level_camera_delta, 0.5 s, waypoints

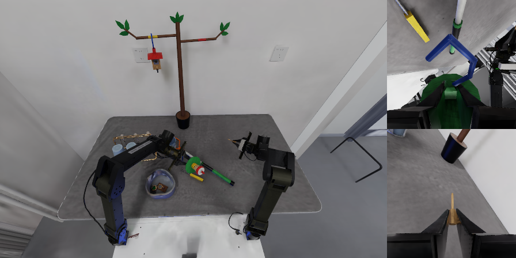R 269 766 601, -63 39 67, 42 -55 72, 9. L -15 717 422, 81 55 -17, 50 -53 68, 16. Camera 880, 0 73 68, 100 -1 0

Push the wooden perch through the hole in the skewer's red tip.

R468480449516477487491 L485512466508528507484
